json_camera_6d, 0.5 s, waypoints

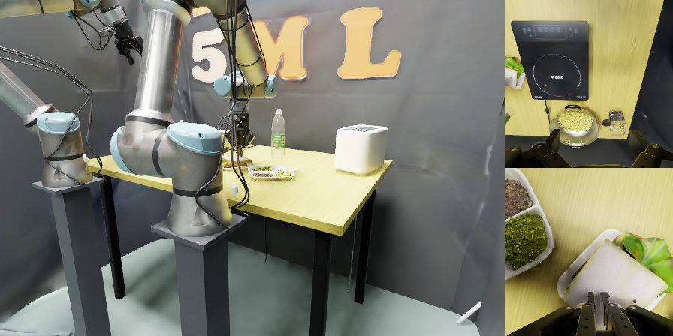R -51 -62 1235, 0 97 26, -95 -8 31, 11. L -480 -448 1259, 28 74 61, -84 -11 52, 88. Camera 311, 0 -97 -25
{"right": {"position": [-0.051, -0.062, 1.235], "rotation": [-0.320, 0.246, -0.915, -0.947, -0.079, 0.310], "gripper": 0.011}, "left": {"position": [-0.480, -0.448, 1.259], "rotation": [-0.456, 0.660, -0.597, -0.845, -0.108, 0.524], "gripper": 0.088}}

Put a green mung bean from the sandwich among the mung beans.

{"right": {"position": [-0.051, -0.049, 1.237], "rotation": [-0.320, 0.242, -0.916, -0.947, -0.080, 0.310], "gripper": 0.011}, "left": {"position": [-0.480, -0.448, 1.259], "rotation": [-0.456, 0.660, -0.597, -0.845, -0.108, 0.524], "gripper": 0.088}}
